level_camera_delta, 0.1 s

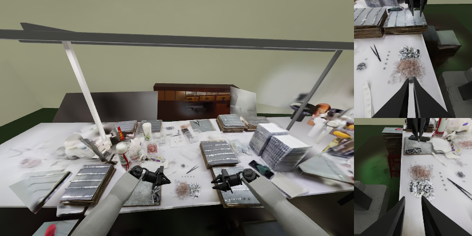R 241 699 378, -90 44 0, -1 -1 100, 27. L -37 711 400, 89 45 1, 1 0 -100, 8. Base. Camera 828, 1 52 86, 100 -2 0

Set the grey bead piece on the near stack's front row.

R459500502498500522501 L534490498501500478496
